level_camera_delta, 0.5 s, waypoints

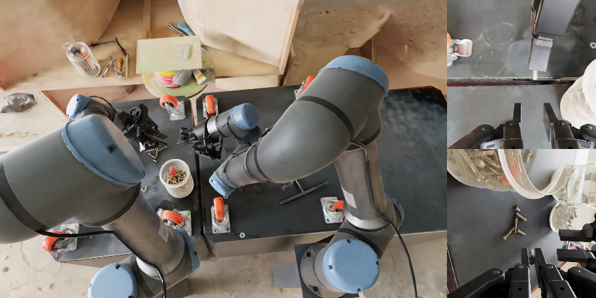R -162 912 463, -71 70 9, -70 -71 -7, 9. L -231 909 466, 61 79 6, 9 0 -100, 25. Camera 1074, -2 90 43, 100 2 0

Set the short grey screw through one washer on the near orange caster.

R507493500500500500491 L499500500500500500501
